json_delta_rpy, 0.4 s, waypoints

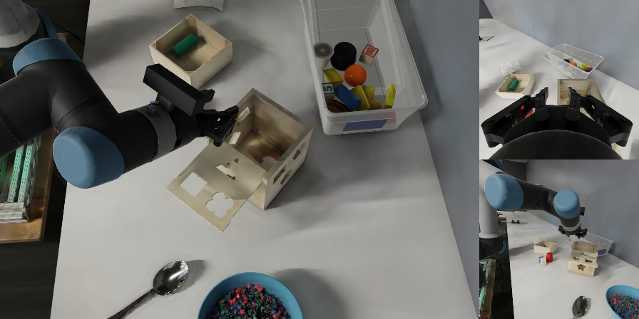R 529 -178 203, 57 61 -56, 73 -68 1, 45. Camera 542 -604 841, 2 45 -89, 100 -6 -1

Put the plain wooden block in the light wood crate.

{"arm": {"position": {"x": -64.6, "y": 55.3, "z": -50.4}, "rotation": {"roll": -15.4, "pitch": 8.7, "yaw": 18.0}, "grip": 0.52}}
